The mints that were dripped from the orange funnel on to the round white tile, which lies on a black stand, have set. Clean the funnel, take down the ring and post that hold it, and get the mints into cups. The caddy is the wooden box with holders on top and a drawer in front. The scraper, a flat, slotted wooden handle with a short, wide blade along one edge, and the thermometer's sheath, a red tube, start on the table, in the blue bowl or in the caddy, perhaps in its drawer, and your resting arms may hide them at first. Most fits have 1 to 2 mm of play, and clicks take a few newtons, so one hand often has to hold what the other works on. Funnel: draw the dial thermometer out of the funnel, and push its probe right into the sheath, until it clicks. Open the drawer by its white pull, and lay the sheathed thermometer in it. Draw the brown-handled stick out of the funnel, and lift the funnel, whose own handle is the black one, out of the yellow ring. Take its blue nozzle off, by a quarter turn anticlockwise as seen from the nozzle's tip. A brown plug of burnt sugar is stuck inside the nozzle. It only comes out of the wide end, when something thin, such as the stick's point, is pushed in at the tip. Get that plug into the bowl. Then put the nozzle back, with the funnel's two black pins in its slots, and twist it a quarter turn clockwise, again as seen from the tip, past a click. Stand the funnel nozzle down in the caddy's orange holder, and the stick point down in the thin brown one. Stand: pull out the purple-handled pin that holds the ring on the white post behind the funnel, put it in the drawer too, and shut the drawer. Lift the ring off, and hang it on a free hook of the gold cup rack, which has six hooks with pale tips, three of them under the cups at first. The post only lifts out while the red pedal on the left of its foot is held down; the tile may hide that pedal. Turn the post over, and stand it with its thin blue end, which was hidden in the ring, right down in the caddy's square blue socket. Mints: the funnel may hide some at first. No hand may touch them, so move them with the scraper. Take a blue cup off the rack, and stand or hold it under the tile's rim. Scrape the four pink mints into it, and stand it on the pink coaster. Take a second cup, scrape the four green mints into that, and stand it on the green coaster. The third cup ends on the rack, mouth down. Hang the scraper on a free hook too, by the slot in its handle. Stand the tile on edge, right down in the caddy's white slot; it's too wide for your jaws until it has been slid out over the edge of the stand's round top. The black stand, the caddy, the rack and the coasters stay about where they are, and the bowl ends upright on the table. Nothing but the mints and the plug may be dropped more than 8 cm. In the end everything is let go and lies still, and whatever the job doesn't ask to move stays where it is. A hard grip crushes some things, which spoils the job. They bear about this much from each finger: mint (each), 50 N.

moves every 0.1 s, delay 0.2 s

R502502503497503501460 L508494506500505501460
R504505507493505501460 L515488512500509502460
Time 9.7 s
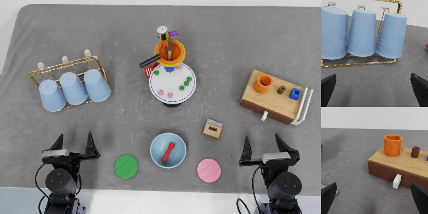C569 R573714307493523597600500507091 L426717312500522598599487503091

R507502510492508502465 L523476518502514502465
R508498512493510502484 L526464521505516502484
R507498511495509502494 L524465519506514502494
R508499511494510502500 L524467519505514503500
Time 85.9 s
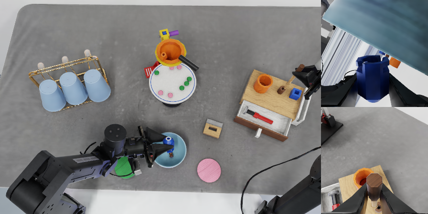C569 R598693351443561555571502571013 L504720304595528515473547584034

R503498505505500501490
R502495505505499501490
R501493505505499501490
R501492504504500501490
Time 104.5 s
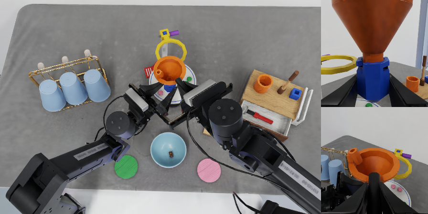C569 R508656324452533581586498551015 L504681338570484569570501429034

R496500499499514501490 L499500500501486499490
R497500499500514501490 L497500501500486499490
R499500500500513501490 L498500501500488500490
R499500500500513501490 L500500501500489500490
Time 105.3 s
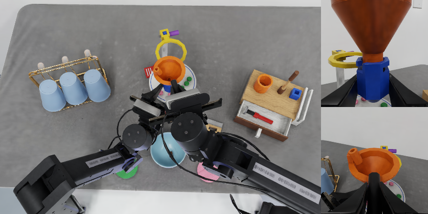C569 R505656322475533591596498528015 L503682339547485587588500453034

R502500502
R501500502
R501499501
hold
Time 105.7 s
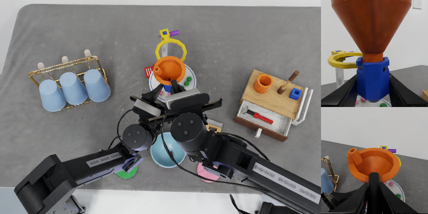C569 R505656322475534591596498527015 L503682339547484587588500453034

hold
hold
hold
L499500500500500500525
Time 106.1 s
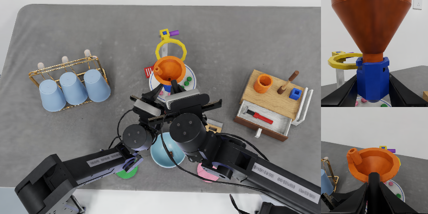C569 R505656322476533591597499526015 L503681339546484587588501453034

L500500500500500500525
L501500499500501500521
R501498500 L503504499
R501498500 L502504499
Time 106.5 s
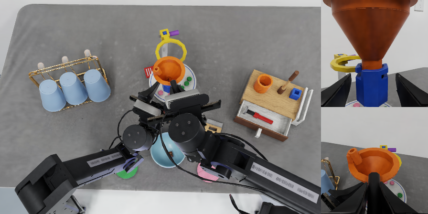C569 R504657322476534591597501525015 L503680339545482588589501455056

R501498500 L501504499
L501504499
L497503491
L492504483
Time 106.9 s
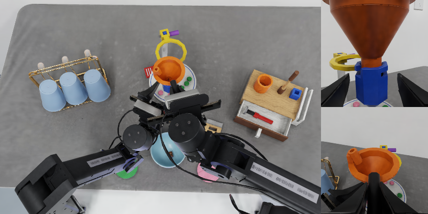C569 R504657322476534591597500525015 L503681339545483587589502454058

L490502479
L490500480
L491500484
L492499487
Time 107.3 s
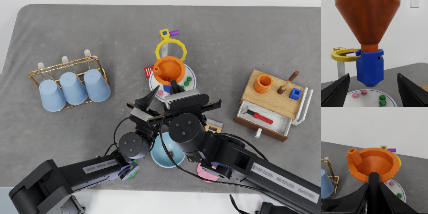C569 R504656322476533591597500526015 L501683333548484587588502452058

L494499490
L494498492
L495499493
L495499493
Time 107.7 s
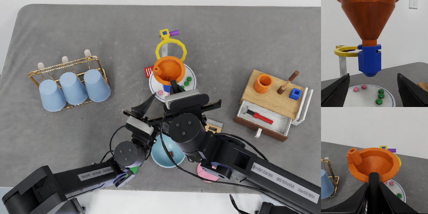C569 R504656322476533591597500526015 L499684328547484587588501452058

L495499493
L495498493
L496498495
L497498497
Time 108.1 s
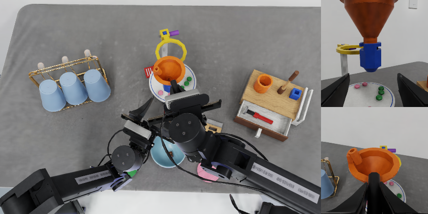C569 R504656322476533591597500526015 L497685326547484587588502452058

L498498499
L499497499
L499497499
L498497500
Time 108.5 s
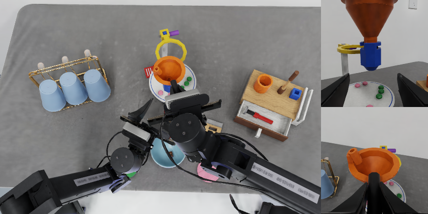C569 R504656322476533591597500526015 L497685325547484587588502452058

L499498500
hold
hold
hold
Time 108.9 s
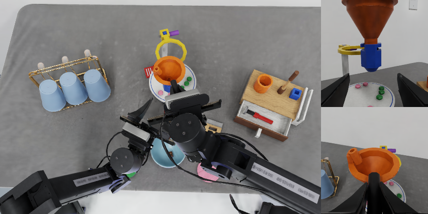C569 R504656322476533591597500526015 L496684325547483587588502453058

hold
R511504504499504500490 L493502504495497500500
R522508508499509500490 L485505508491495501500
R532513512499513499490 L479509512488493501500
R535516513499515499490 L478512513486492501500
R532514511499514499490 L480511512487493501500
R532514510499514500490 L479511512487493501517
